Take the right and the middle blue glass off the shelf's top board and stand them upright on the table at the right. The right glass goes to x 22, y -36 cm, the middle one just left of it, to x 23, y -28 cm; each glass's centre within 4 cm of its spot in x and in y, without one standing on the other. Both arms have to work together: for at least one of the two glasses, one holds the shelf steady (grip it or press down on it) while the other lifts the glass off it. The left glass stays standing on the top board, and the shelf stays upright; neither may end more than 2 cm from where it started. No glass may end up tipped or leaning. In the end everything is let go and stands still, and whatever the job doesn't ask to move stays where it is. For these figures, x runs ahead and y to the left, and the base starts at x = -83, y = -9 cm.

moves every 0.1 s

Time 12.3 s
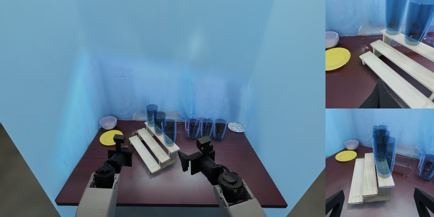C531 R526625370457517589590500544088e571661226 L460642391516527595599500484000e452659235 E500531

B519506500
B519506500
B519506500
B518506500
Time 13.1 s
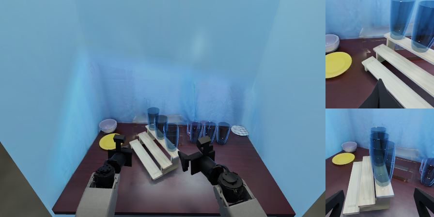C531 R528622375456517588590500545088e574658231 L462639395515527595599500485000e455657239 E500531

B519506500
B519506500
B519506500
B519506500
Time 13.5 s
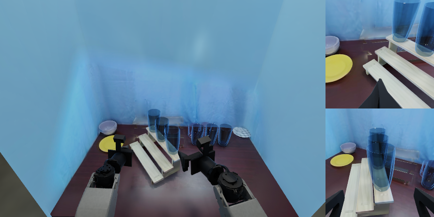C531 R523620372457517589590500544088e568657227 L457638392515527595599500484000e449655236 E500531

B519506500
B514504500
B509503500
B505502500
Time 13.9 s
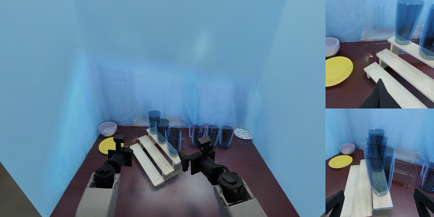C531 R530621371456517588590500544088e576657227 L463638391515527595599500485000e457655234 E500531

hold
hold
hold
E500569
